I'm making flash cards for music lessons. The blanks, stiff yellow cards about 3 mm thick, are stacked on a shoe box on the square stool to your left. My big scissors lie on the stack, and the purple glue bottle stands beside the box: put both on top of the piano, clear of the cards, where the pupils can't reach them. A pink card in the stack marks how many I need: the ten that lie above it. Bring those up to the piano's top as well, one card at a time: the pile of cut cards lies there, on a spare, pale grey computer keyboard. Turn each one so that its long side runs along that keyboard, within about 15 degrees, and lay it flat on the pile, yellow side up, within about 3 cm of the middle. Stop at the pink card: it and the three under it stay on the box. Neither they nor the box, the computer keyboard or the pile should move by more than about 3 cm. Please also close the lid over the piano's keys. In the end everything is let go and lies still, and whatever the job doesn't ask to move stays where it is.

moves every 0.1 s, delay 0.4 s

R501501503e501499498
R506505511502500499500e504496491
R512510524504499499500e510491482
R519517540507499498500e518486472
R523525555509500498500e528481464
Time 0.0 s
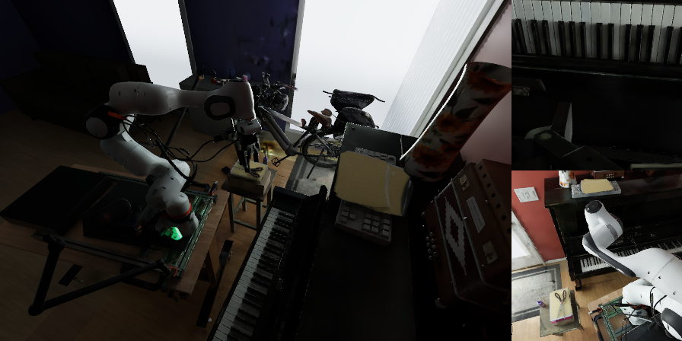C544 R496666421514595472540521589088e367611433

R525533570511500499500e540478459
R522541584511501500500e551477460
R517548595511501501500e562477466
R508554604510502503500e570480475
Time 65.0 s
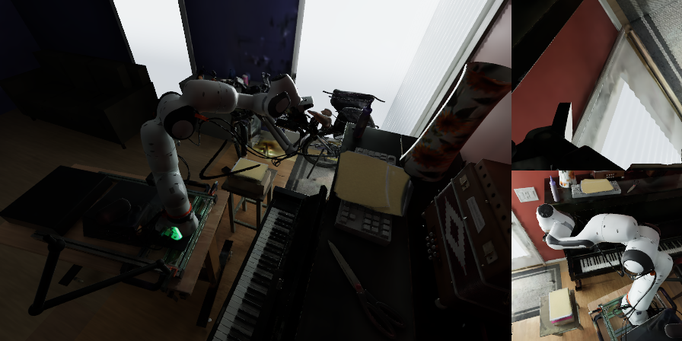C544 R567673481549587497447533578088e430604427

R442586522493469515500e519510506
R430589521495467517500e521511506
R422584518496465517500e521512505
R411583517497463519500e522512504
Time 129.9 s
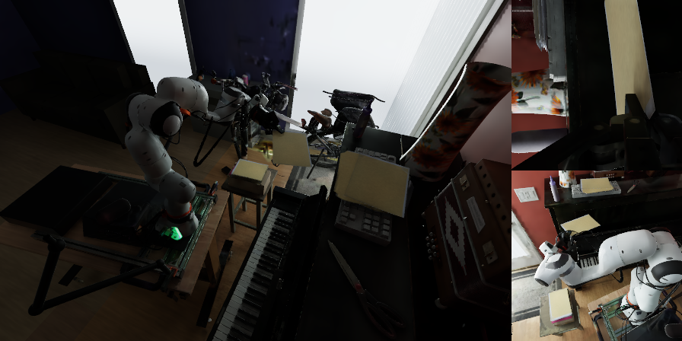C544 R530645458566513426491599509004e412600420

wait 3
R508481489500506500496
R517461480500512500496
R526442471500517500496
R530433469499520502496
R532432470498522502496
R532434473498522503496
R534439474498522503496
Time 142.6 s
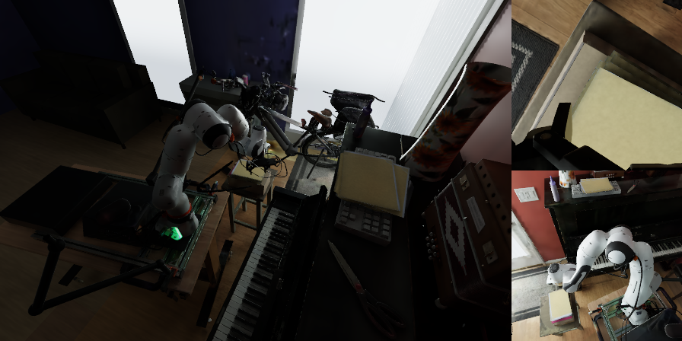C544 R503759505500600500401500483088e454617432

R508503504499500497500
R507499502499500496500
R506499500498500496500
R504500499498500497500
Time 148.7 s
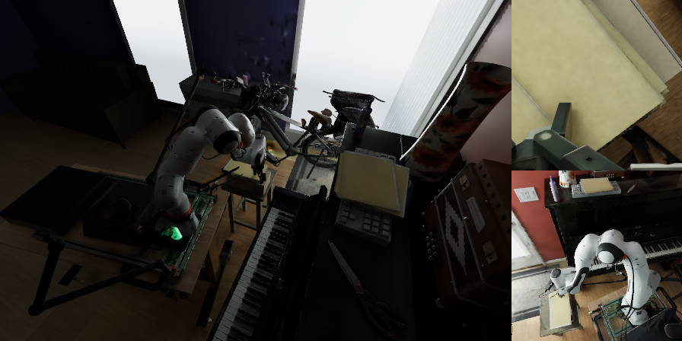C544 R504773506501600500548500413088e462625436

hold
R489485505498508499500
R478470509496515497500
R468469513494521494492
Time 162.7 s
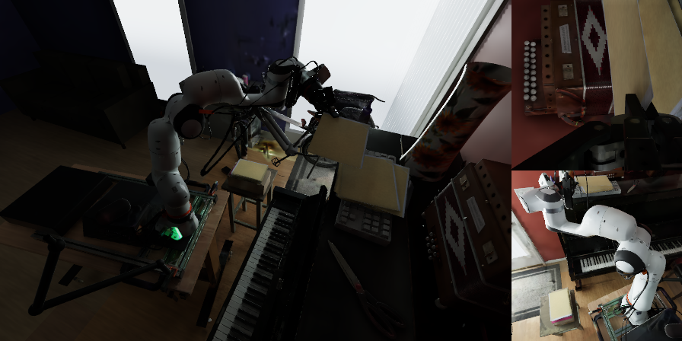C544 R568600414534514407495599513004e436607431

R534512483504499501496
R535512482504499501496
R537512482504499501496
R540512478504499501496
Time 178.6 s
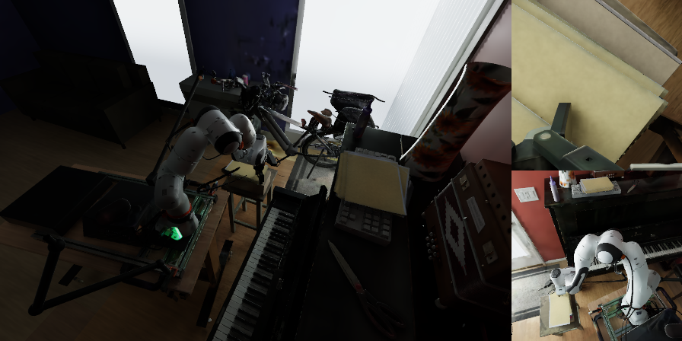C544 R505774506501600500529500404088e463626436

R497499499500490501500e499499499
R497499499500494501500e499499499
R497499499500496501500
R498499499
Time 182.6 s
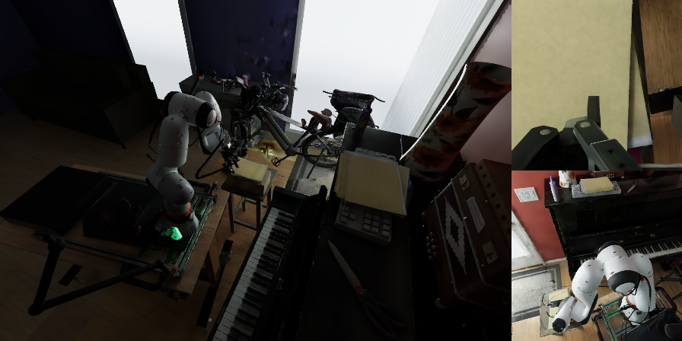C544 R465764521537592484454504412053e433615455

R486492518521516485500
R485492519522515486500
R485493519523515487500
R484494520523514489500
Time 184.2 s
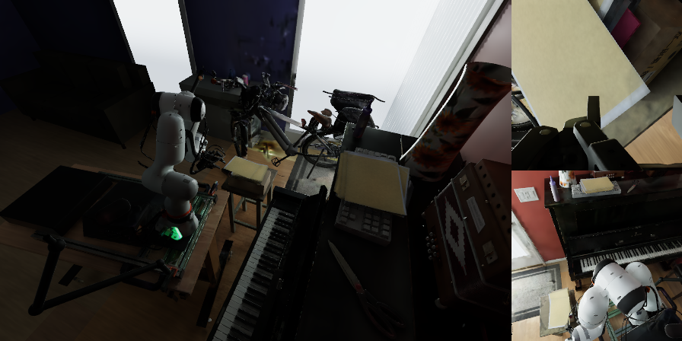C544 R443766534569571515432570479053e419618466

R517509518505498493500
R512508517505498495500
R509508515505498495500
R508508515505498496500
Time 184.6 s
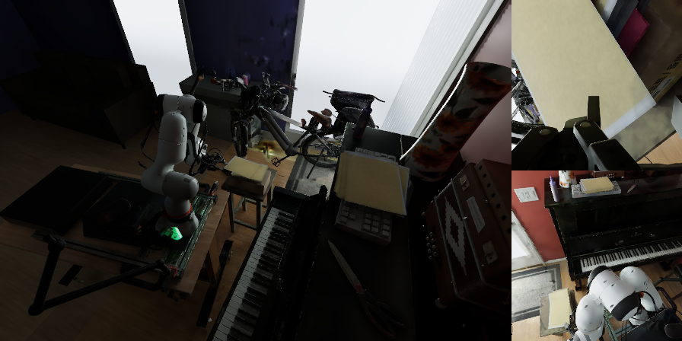C544 R448770535576562517440578483053e418624472

R507508515504497496500
R508509515504497496500
R509509514504497495500
R506509514504498496500
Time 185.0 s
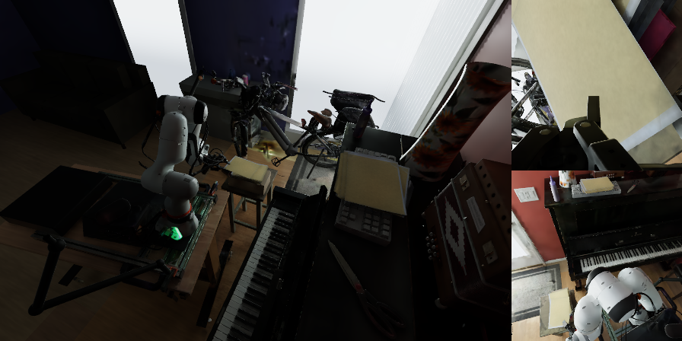C544 R452770537580558518444581484053e419626474

R503509513504498497500
R500509513504497498500
R499509513504497499500
R499509512504497499500
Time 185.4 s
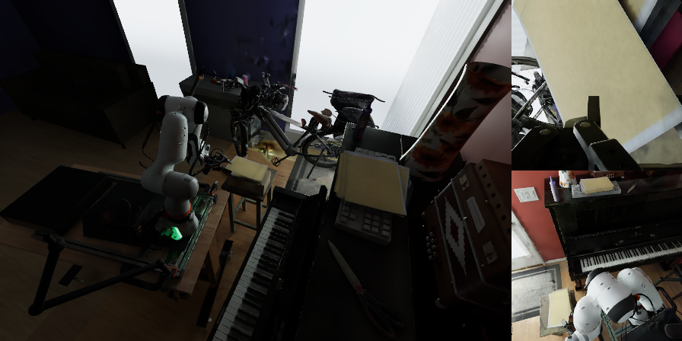C544 R455770537582555518447583484053e419626475

R499509512503498499500
R499509510503498499500
R499507507
R500504504
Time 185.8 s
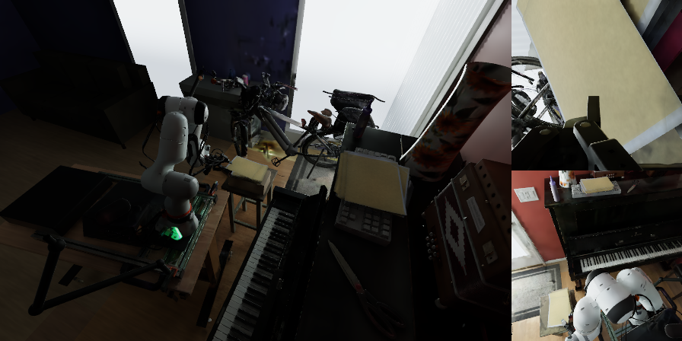C544 R455770538582554519448584485053e419627476

hold
hold
R500497500
R500497499
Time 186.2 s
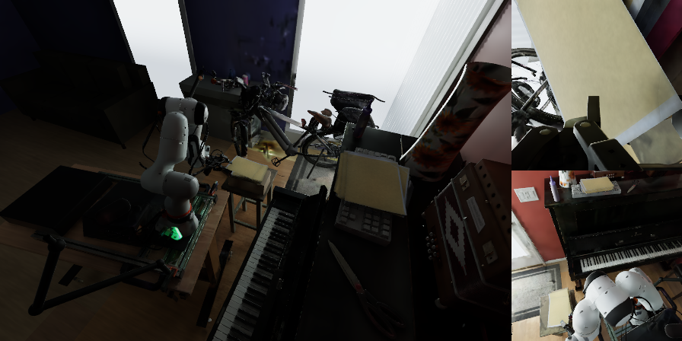C544 R455772540582552522449585486053e418629478

R500498499
R500498499
R500498499
R500498499
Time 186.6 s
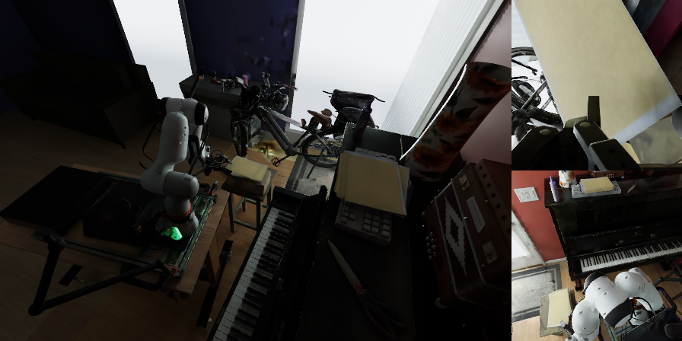C544 R455773541582552522450585487053e418630478

R500498499
R500498499
R504496500500500498500
R509494501501500495500
R506491500502500493488
R502490500502500492488
R498487499503500489475
R497485499504500486485
R500483498504500485471
R503483498504500484481
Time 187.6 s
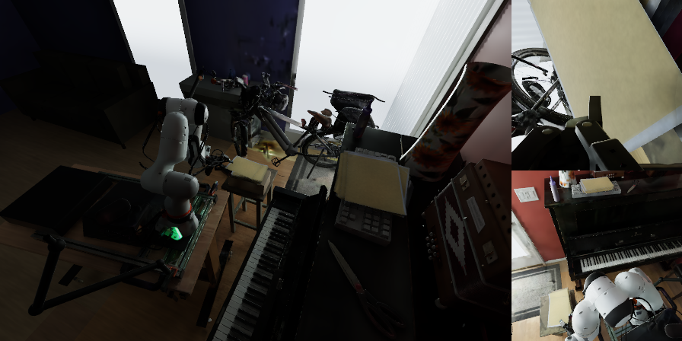C544 R458770541585548522454588488047e417630479

R508482498504501486473
R512482499503501487479
R516475501502501491489
R518469502502501493500
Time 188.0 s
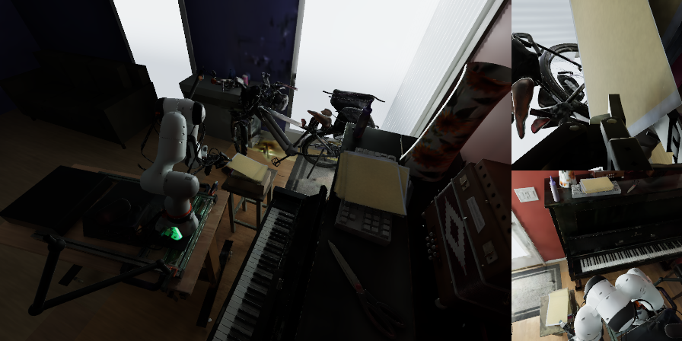C544 R457763542591534525467594491024e414631480

R521459504501500496500
R522451505
R516461501
R510476497
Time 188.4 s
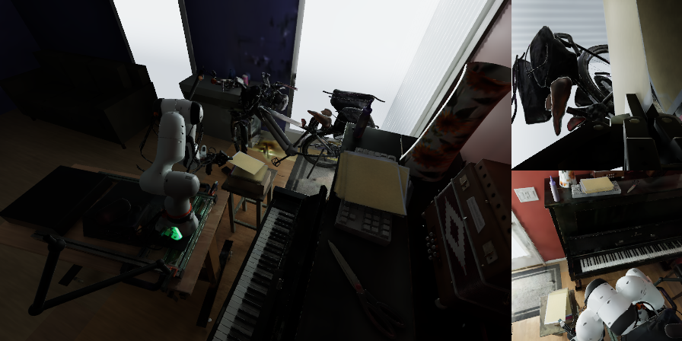C544 R461756542594521525479598495004e411631480

R504492495497499502496
R501503495496499503496
R500506496496499503496
R501505498497499503496
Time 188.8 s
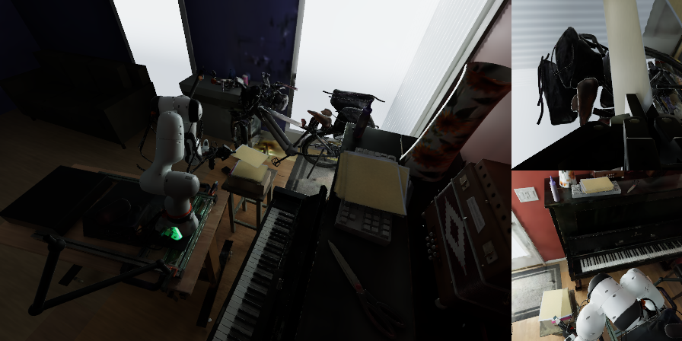C544 R466744545595516525484599498004e412626476

R501502500
R501499500
hold
hold
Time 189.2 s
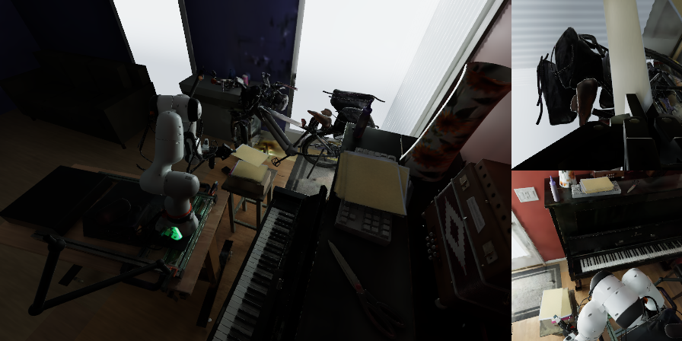C544 R467743544595517525483598496004e412624473

hold
hold
hold
hold
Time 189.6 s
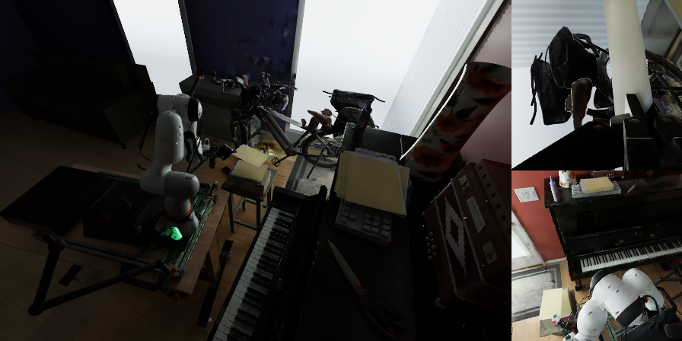C544 R467743543595519526482598495004e413623473

R510486484500505499496
R522472467500510499496
R532458452500515498496
R537449443500518498496
R537444439500519498496
R535443437500519498496
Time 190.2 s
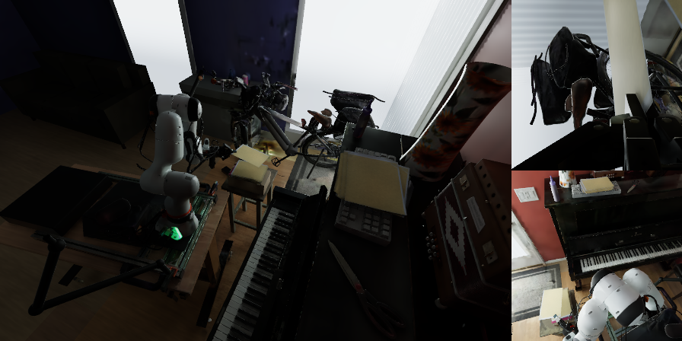C544 R468742542595519525481598495004e413622471

R534444436500519497496
R534445436500519497496
R534446436500519497496
R533447437500519498496
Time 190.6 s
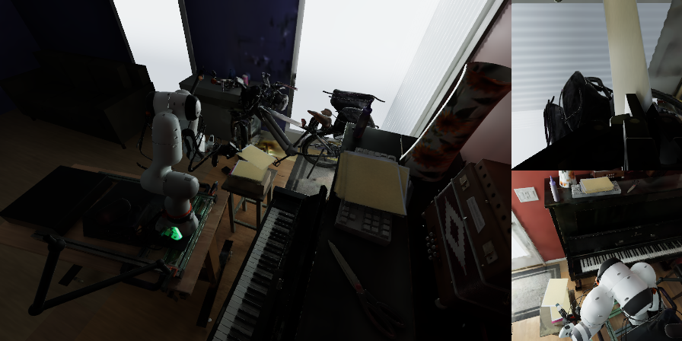C544 R479730529598519510482598498004e415614461

R533447437500519498496
R532447437499519498496
R532447437499519499496
R531447438500520499496
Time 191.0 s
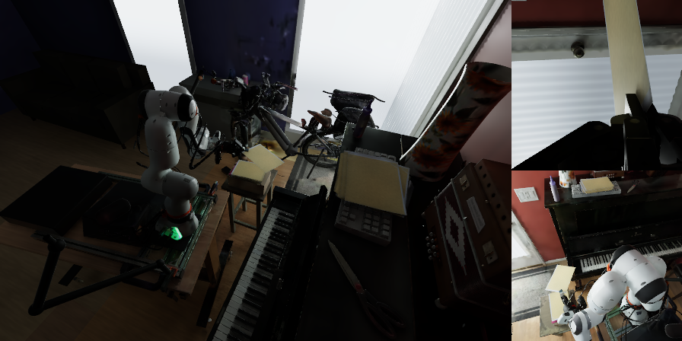C544 R490715512598517493483599501004e414606447

R531446440500520499496
R530445442500520499496
R530442446500521499496
R529440450500521500496
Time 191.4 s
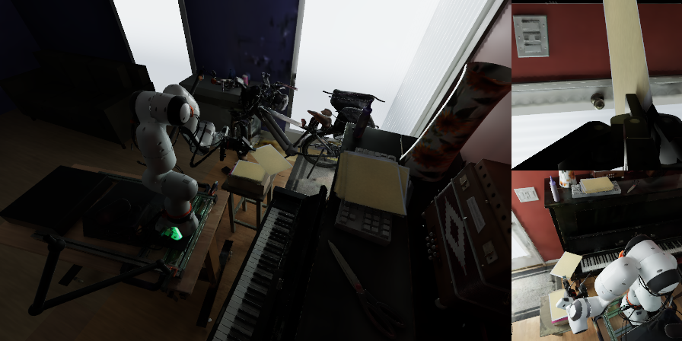C544 R501700495596515476486599503004e413602433

R529437457500522500496
R530435462500522501496
R530435466500522501496
R530435468501523502496
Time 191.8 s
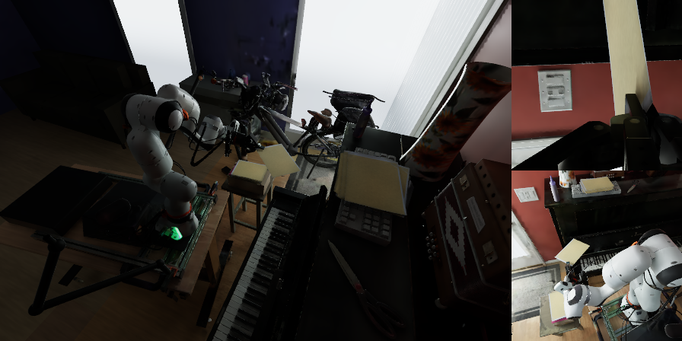C544 R512683479590513459488599505004e410600422

R530436470501523502496
R530437471501523502496
R531438472501523502496
R531440474501524502496
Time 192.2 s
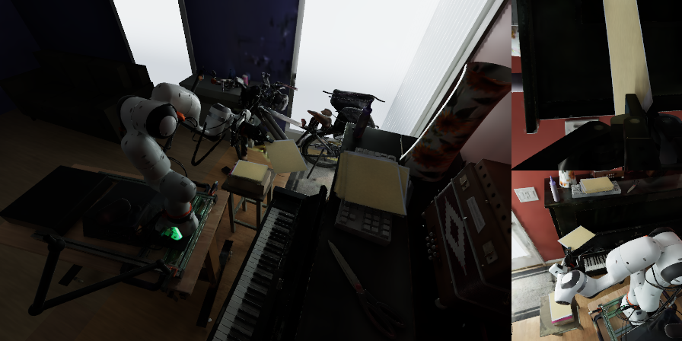C544 R521663467581512443491599507004e408600416

R533442475500524503496
R534443477500524503496
R535444479501524503496
R535445479501524503496
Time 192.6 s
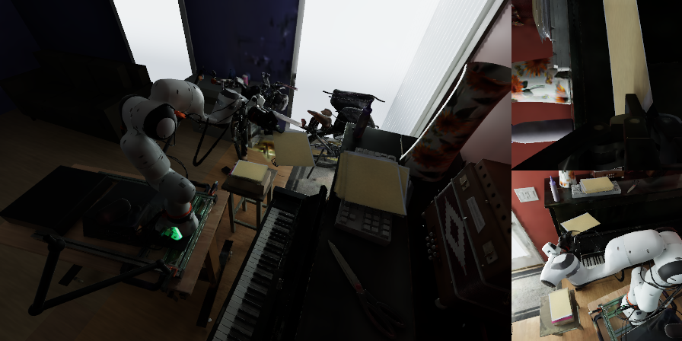C544 R530642456569512429493599510004e409600417

R537448478502523503496
R539450476502522503496
R539464476502518502496
R538477478502514502496
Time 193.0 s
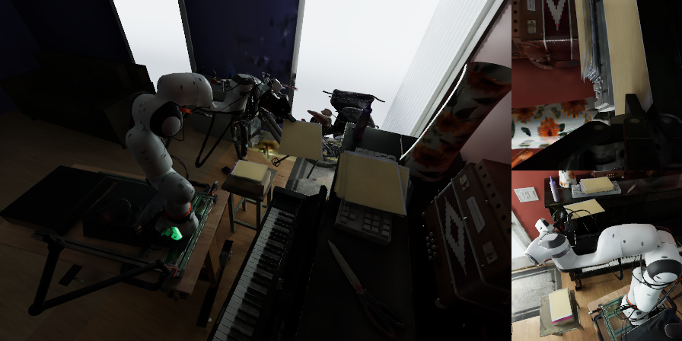C544 R540621445555511417495599510004e415600422

R536486479502511502496
R528494489502508502496
R531499488503505502496
R534503485504502502496
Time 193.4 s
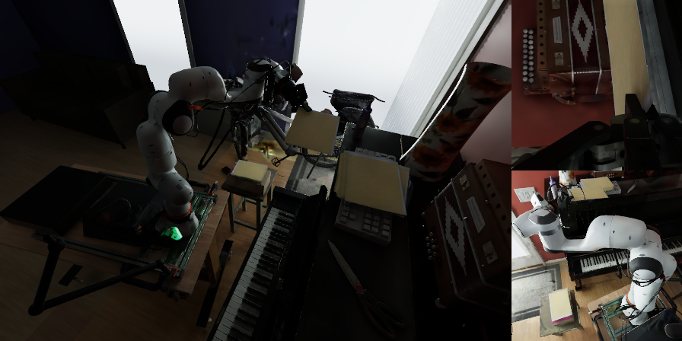C544 R550605434540512409496599511004e424603429

R538505480504501502496
R532506484504501501496
R532507483504500501496
R534509483504499501496
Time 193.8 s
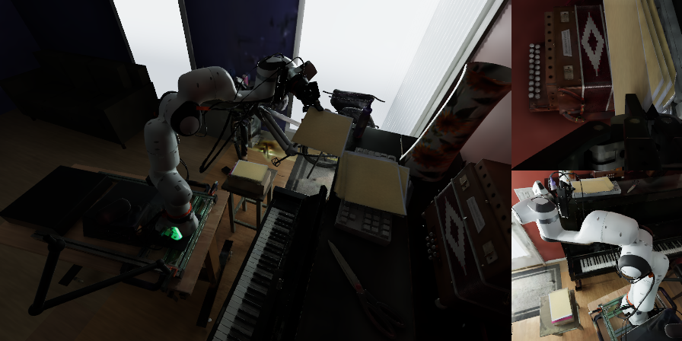C544 R558600426534512407496599512004e431605432

R537510479504499502496
R532509483504499502496
R533509482503499501496
R535509482504499501496
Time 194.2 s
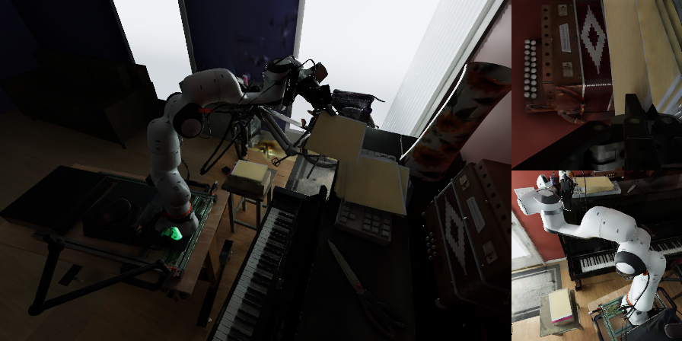C544 R566600417534514407495599513004e435607432

R539510479504499501496
R534509484503499501496
R535509483503499501496
R537509482503499501496
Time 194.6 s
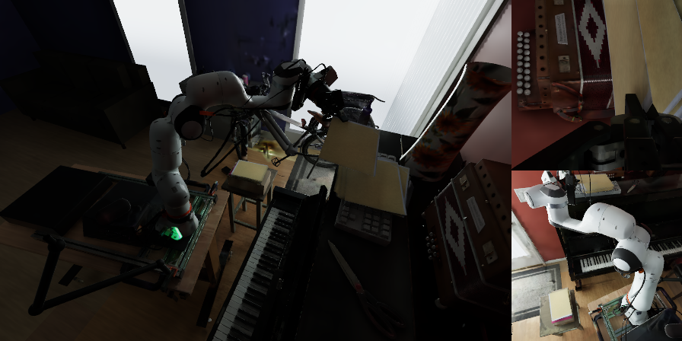C544 R574600408536516408494599514004e438608431

R540509478504498501496
R535508484503499501496
R527515493
R519522503
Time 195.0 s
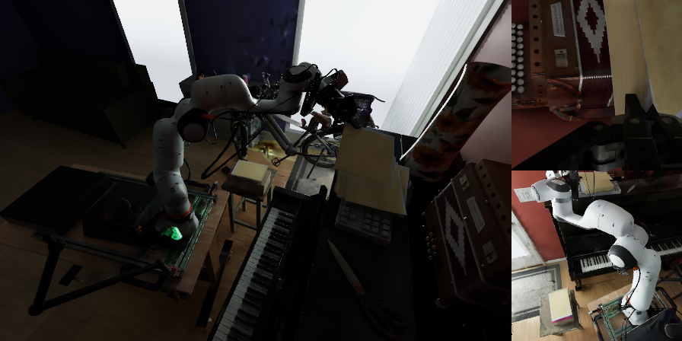C544 R581601400538517409493598516004e442609429

R514528510
R511531511501500499496
R508531510
R506529509
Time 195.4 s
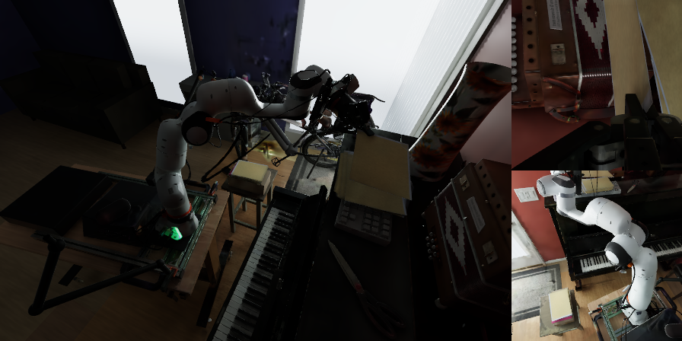C544 R588602392539519410492598517004e447611428

R506521508503499505514
R506513507505498512514
R508510506507496519526
R510509504509495522517
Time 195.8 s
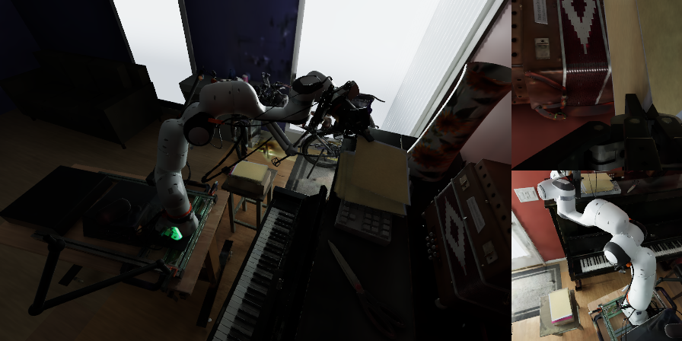C544 R590608392539519410490598517004e448612429

R513510505510494523518
R515513506510493524513
R515514509508494521508
R513514512507495519500
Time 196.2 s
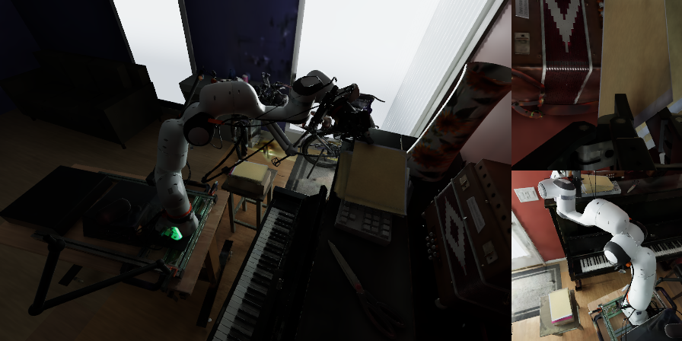C544 R590611392538527411478596519020e448612428

R506514520505497513500
R500514527504499508500
R493511534503501505510
R488509538503502504510
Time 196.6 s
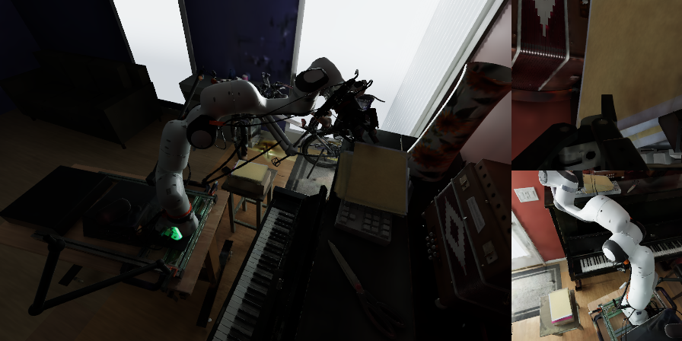C544 R591611390538541417456587523038e451614427

R477505540503500501524
R468501539503499499515
R458500537503498497514
R463503526502500497505
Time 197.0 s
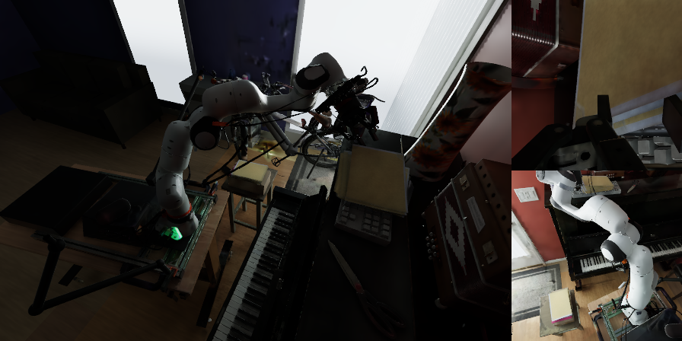C544 R591611395537545419449583523045e453615428

R464509529501499496509
R467515534500498495509
R468518541500497494507
R471520547499495493504
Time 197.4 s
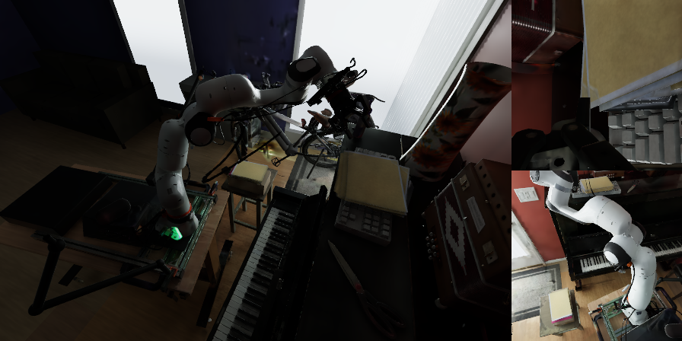C544 R585608404541546421450583523065e447612429

R474520549499494492505
R477520549498494491505
R484518534499496493500
R486518534499496493505
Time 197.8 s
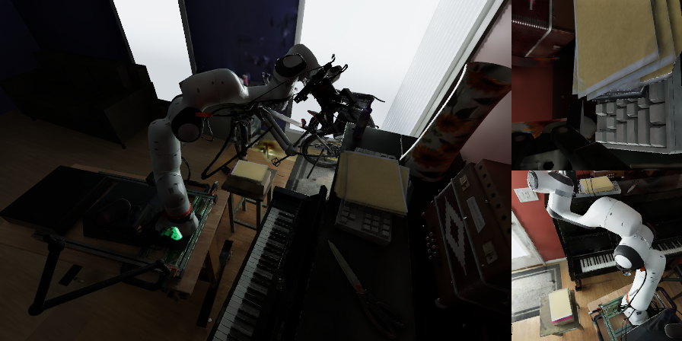C544 R576608413545544422453586521074e436606427

R486517536499495493505
R486517540499495492500
R487515534499496493500
R488514530500496494505
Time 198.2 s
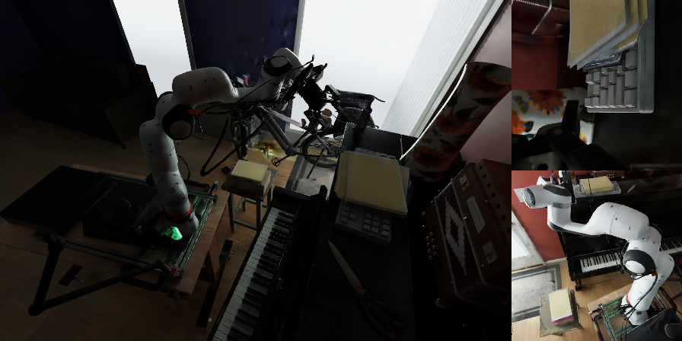C544 R570610426553538424457589515079e428603426

R490513525500497495505
R492512523500497495500
R493511521500498495500
R494511519501498495500
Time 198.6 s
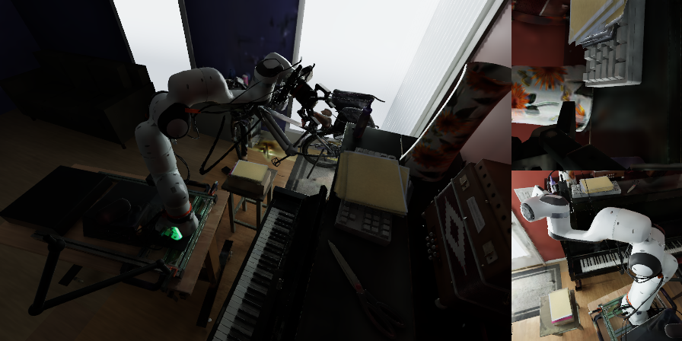C544 R567613436559533427462592511084e424602425

R495510516501499496500
R496509514501499497500
R497509513501499497500
R497509513501499497500
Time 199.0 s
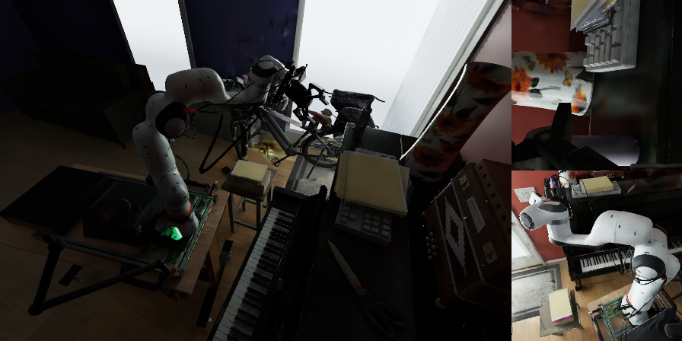C544 R564614442563530428465593508089e421602425

R497509513501499497500
R498508511501500497500
R499507508501500497500
R499507506
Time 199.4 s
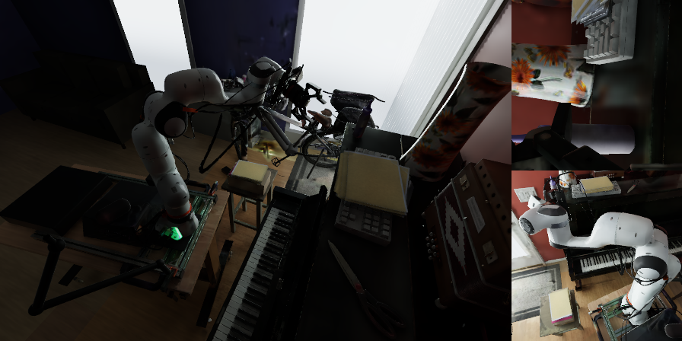C544 R563615445565528430466594507089e420601425

R500507505
R500507505
R500507505
R500506504
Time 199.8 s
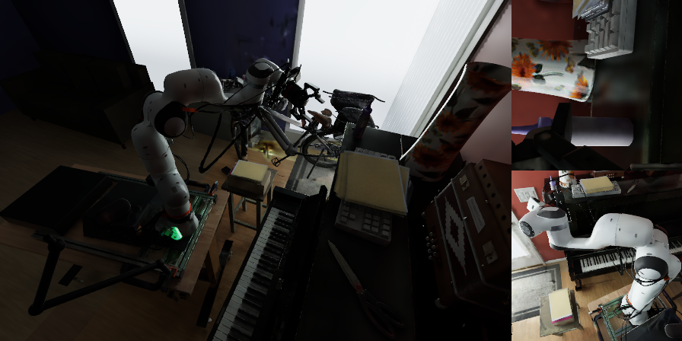C544 R563615447566527430467594506089e420601425

R501504503
R501502501
hold
R502500499
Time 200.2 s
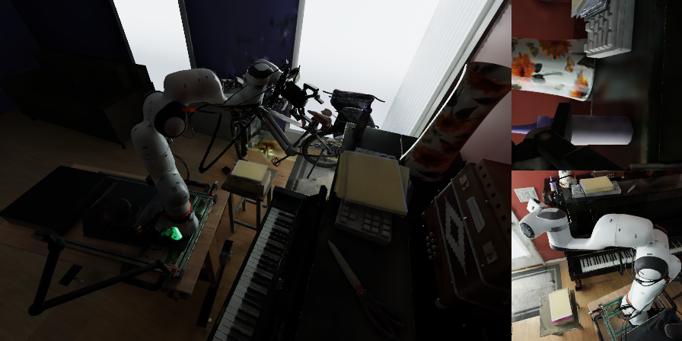C544 R562616448566527430469595506089e420601425

hold
hold
hold
hold
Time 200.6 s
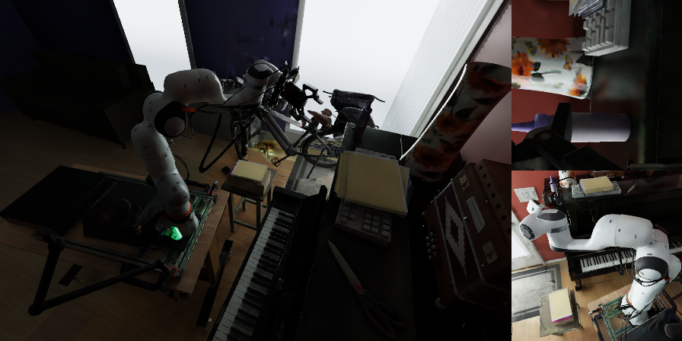C544 R562617448567527430469595507089e420601425

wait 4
R502511506500499503500e504501503
R506547523500494512500e509503507
R507601545500487524500e518505513
R501662566502479539500e527509518
R497633550502483532500e521507514
R479659555504480538500e526510513
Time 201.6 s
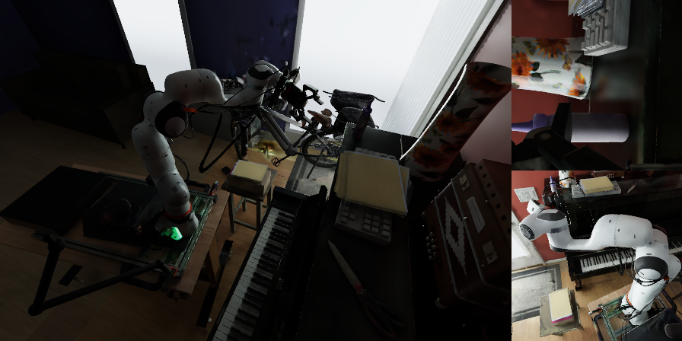C544 R563619449567527431468595507089e421602426

R480607535504486528500e516506505
R458643545508482537500e523509505
R465601531507486528500e515506501
R439637542512483536500e524510502
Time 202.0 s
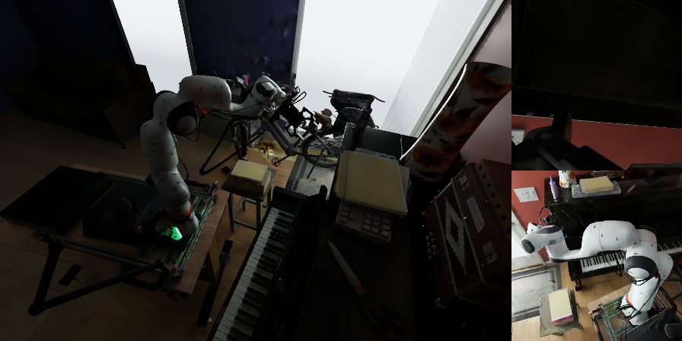C544 R564658466566548442441581500089e428604431

R452596530510488527500e516507499
R426621539516486534500e524511499
R444582527513490525500e516507497
R421597535518489531500e523511495
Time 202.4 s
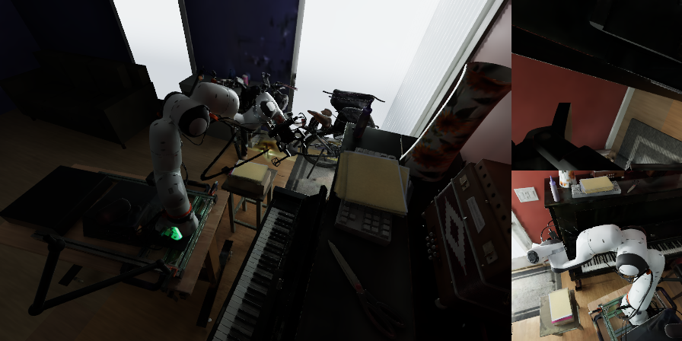C544 R555696479555570455419559493089e436607434

R407596540522490533500e528514492
R425571531518492525500e521510492
R426561528518494523500e521511491
R436544525517496519500e518509490
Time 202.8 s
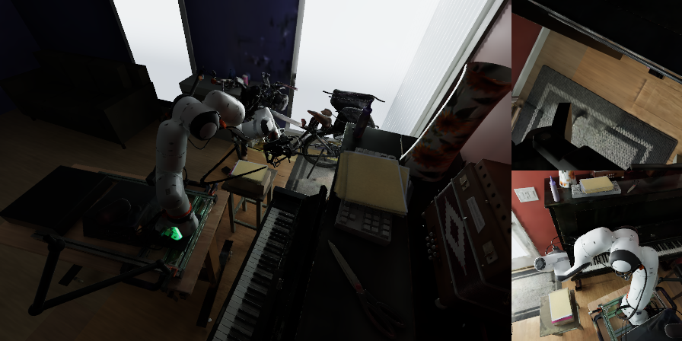C544 R537730490535589470406533488089e443611435

R446531520515498516500e513506490
R466516512510499510500e507502491
R482505504506499505500
R491498501504499502500
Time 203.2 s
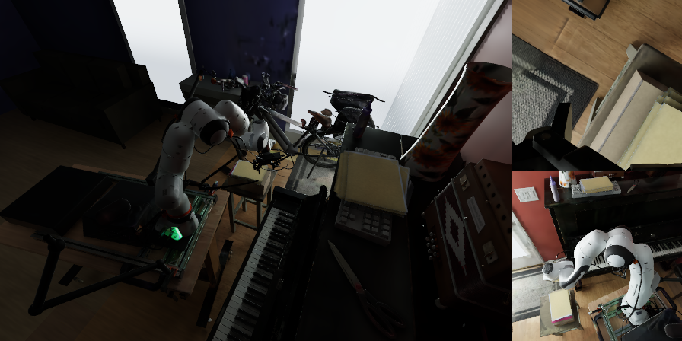C544 R515754501511599489402509485089e451616435

R493496500503499501500
R493496499503499501500
R493496499503500501500
R494496497
